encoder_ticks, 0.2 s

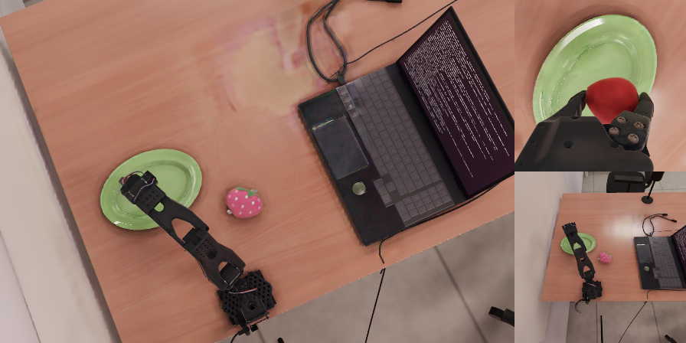R joints -22 37 -45 89 9, 262 106 69, 13 6 -99, 87 47 15, 52. Camera -96 15 1587, 19 -9 -98, -44 -90 0
1797,2470,1541,3062,2148,52

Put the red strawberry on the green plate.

1780,2556,1529,3007,2156,12
